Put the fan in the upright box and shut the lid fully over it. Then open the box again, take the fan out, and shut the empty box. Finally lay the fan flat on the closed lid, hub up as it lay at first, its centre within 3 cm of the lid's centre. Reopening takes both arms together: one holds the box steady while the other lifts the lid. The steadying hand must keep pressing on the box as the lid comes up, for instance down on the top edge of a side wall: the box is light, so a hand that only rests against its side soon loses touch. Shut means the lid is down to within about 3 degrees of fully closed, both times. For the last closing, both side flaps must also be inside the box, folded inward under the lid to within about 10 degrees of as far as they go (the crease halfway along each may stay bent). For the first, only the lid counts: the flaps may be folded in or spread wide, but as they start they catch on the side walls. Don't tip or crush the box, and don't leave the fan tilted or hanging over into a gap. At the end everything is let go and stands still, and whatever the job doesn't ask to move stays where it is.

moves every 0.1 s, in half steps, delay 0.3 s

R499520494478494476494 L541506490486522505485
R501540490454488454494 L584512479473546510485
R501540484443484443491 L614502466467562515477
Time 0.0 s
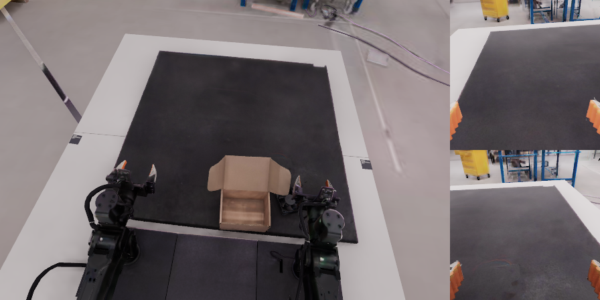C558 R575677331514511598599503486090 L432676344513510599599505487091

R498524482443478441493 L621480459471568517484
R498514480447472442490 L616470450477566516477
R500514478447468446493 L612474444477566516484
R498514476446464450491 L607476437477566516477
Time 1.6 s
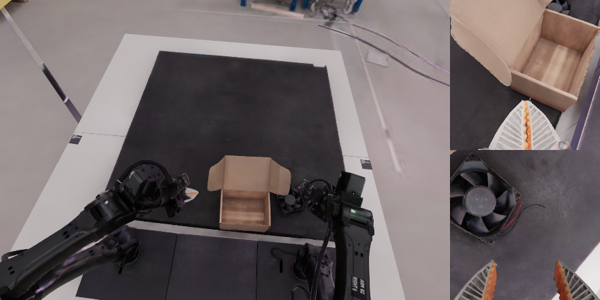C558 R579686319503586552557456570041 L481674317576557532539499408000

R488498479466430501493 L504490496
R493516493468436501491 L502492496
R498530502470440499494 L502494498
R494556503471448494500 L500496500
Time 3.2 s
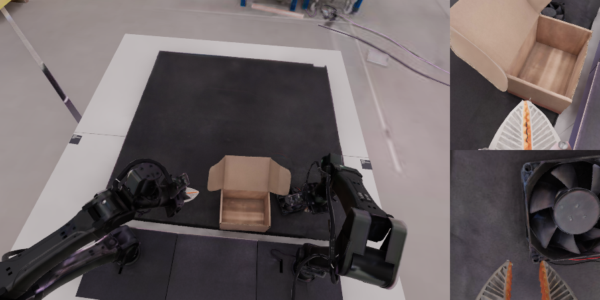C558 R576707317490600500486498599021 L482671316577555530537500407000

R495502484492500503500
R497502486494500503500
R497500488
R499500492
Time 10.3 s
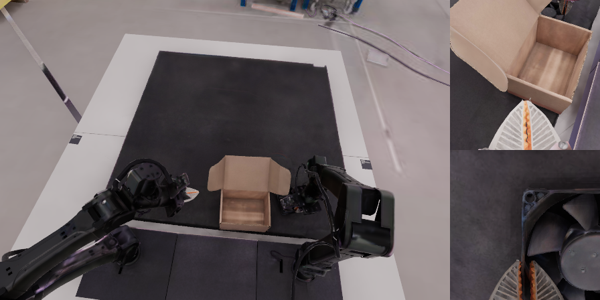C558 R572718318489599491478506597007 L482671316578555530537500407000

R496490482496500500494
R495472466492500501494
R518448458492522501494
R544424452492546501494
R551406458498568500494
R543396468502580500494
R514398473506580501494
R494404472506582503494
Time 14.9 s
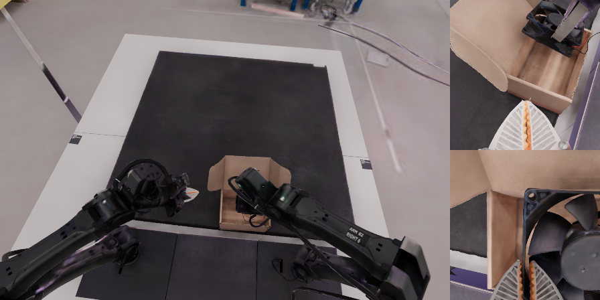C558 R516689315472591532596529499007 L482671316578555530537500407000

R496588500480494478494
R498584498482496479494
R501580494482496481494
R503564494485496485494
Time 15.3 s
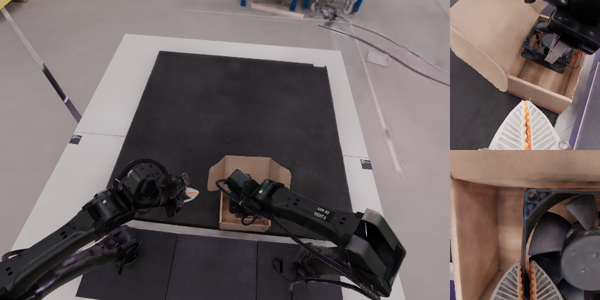C558 R515702316483596522598517498006 L482671316578555530537500407000

R507554491487496487494
R509538489489496489494
R509524489491496491494
R511516487491498493494
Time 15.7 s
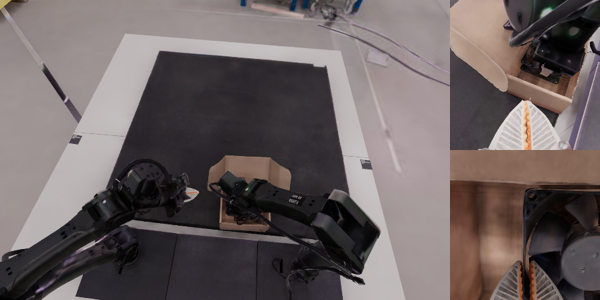C558 R514713316491598516600509498006 L482671316578555530537500407000

R511516487491498493494
R513516487491496493494
R513516487491496491494
R513514487491498493494
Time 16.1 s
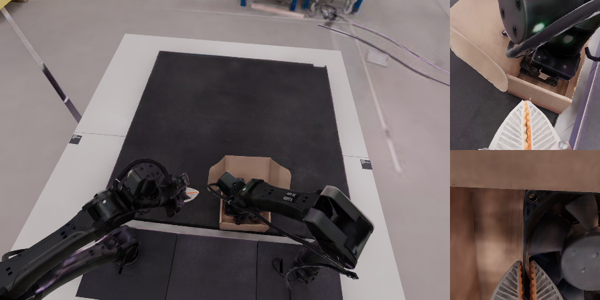C558 R514715317492599515600509498006 L482671316578555530537500407000

R509508489494498495494
R507502491
R505502492
R505502492
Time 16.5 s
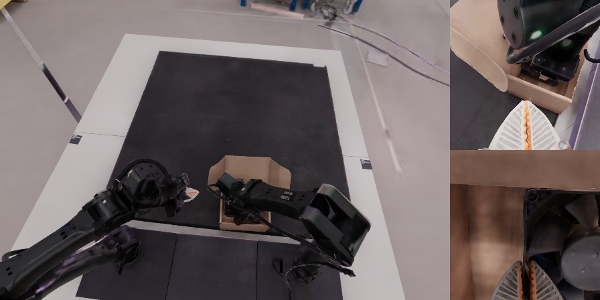C558 R514716316493599513600507499006 L482671316578555530537500407000

R505502492
R505500494
R504500496
hold
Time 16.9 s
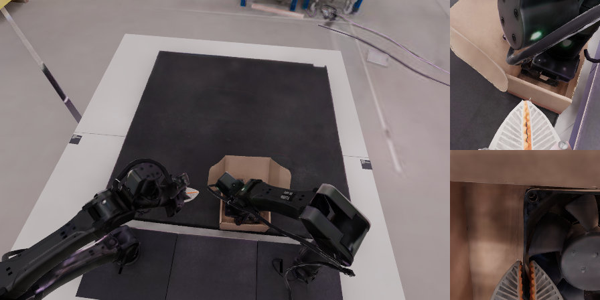C558 R515717316494599513600506499006 L482671316578555530537500407000

hold
hold
hold
R498500502500500500516
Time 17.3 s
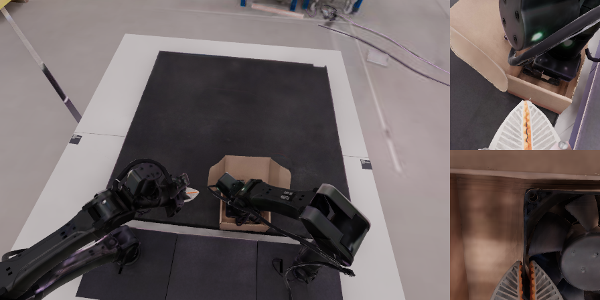C558 R516717315495599512600505499006 L482671316578555530537500407000

R498500502500500500516
R498500502500500500513
hold
hold
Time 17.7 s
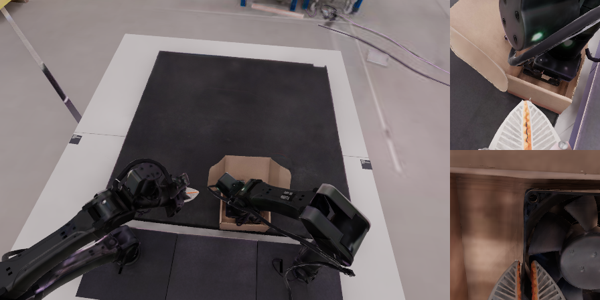C558 R515717315495599512600505499015 L482671316578555530537500407000

hold
R500484500502500504500
R500468500505500506500
R500436500511500513500
R500408500518500519500
R497364516539496531500
R498342528553492536500
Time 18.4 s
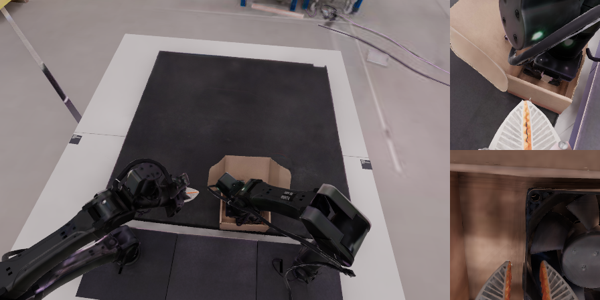C558 R516716315494599512600506499022 L482671316578555530537500407000

R522354540569488526500 L490502519496482502500
R544382546577488513500 L477506538494464505500
R569430550580490493500 L476510546490444505500
R577454558583492481500 L478512548488432503500
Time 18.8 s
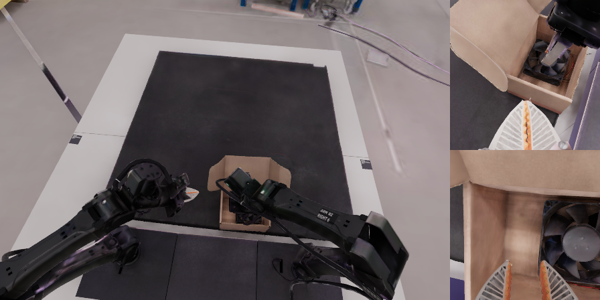C558 R514695317477593530597523505022 L482671316577555531537500407000

R570464562583492481500 L482518546486426505500
R559462559581490485500 L480522552484418505500
R557478557565494490500 L477528556485414507500
R559492557552498494500 L477520556487412507500
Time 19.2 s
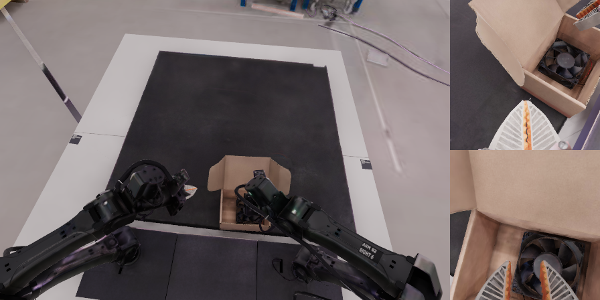C558 R525687320475579556597516520022 L480672320569558543555497416000

R557498555538502497500 L477508558488412505500
R546498550528498502500 L479498556490414505500
R532486545525494508500 L485500556491418507500
R526480544525492512500 L490506551491424509500
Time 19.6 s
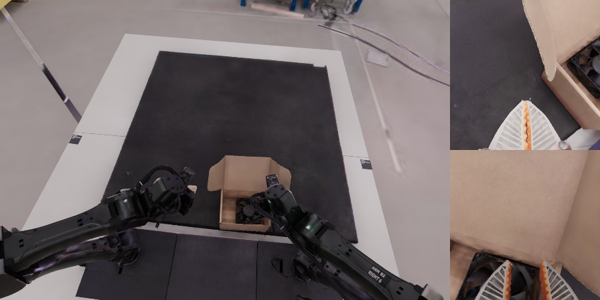C558 R538691325482567572597501523022 L479680325546568557581495441000

R524486540523496510500 L497516554493434511500
R528494540521500508500 L499522558497444510500
R490514505506476505500 L504528546497458514500
R455534470490450503500 L509528533497468516500
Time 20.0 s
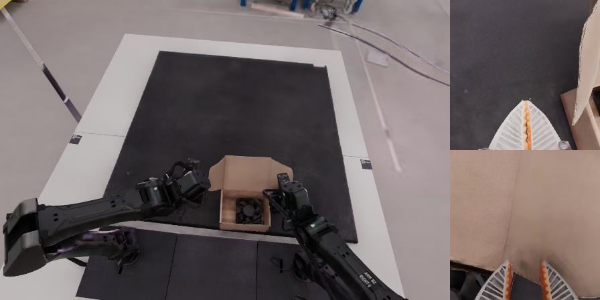C558 R549695330487566574598498519022 L481684333521574563596495474000

R459480463506436503500 L533504513501480514500
R483434463522432504500 L552486498503488512500
R511446461518436502493 L567474486505494510500
R511472459508434499493 L569476484505496510500
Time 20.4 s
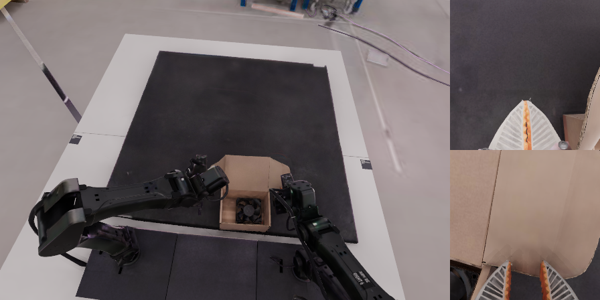C558 R550699329481569570596499527022 L485689338507577563600498491000

R498516448493434511490 L563486491503494512500
R493536440486438523494 L560492495503494514500
R494520448495454539495 L552504504503496516500
R497498460508470545500 L547512508504498518500
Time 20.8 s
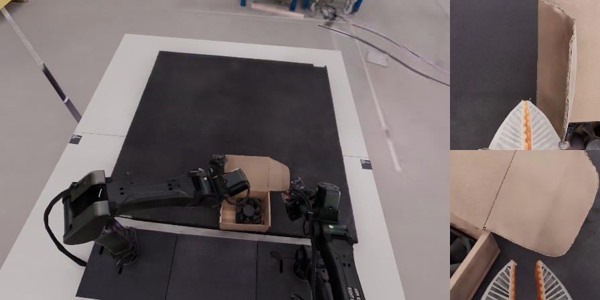C558 R557696324467569565589499546014 L500686336510576564599495491000

R500486474512484547493 L528524520504498518500
R502486478510494545500 L516530527504498518500
R498490478501496540500 L501534532505494514500
R496494478495496537500 L497532540505490510500
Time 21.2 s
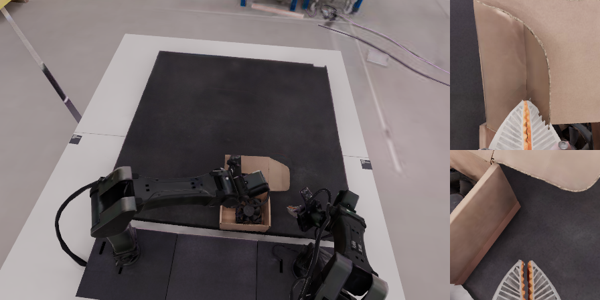C558 R561705314447569548580524555002 L512687337510577563599494491000

R492498475489494537500 L501492516509502507500
R489500471485494539500 L505456488509516507500
R487498467484494542500 L506428475516538501500
R483496463484494542500 L502406476521556492500
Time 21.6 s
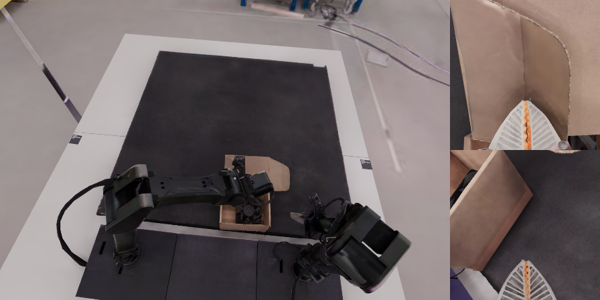C558 R562708310433560544573544552000 L514692339507577563600497492000

R483494463482496546500 L483414493523568488500
R483492465480500550500 L479434510525576488500
R484486475485500537500 L478458522527582488500
R485480483492500523500 L480470526529586487500
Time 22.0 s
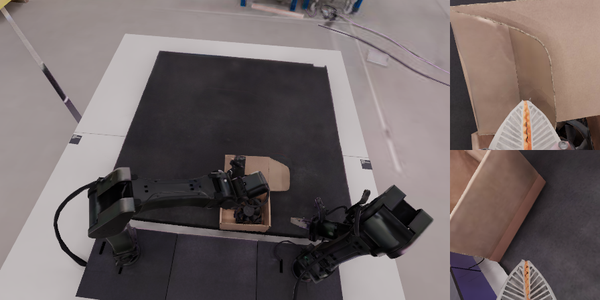C558 R562710306421548538561563547000 L514684336521573565597494475000

R485476489495498512500 L488468519529590485500
R487478491495498510500 L495462512529592481500
R487478491495498510500 L495456512532592479500
R487478491495500510500 L493454511534592475500
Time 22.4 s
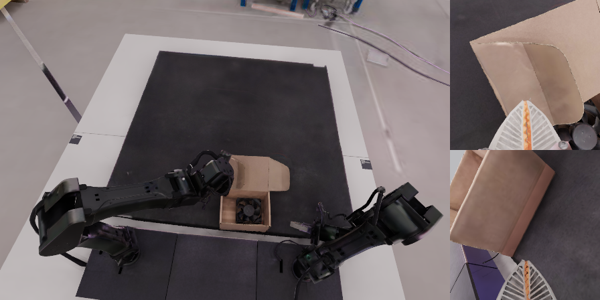C558 R562712304415539536552574543000 L505680339547566559582491444000

R489482491495500508500 L493452513536590473500
R492486495497500506500 L491450515537590469500
R494492497 L492474523531580469500
R496494498 L489508533522570472500
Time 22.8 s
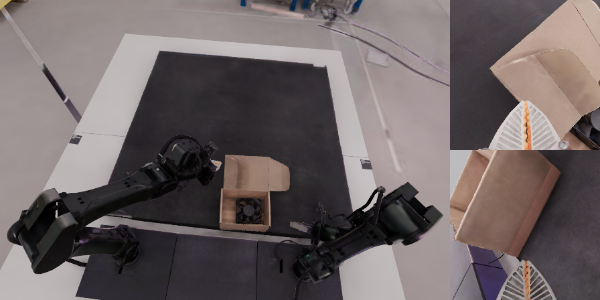C558 R561710303414537535550576543000 L498677346570556544558492419000

L503528530518558472500
L513526529522552470500
L520522526525546468500
L519524532525542468500
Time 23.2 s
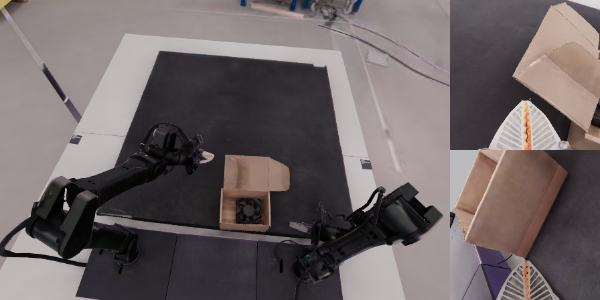C558 R561709303413535534548577542000 L493680353586544525531493405000

L515526535525538468500
L511528533523534470500
L507542534514528475500
L503558536506524479500
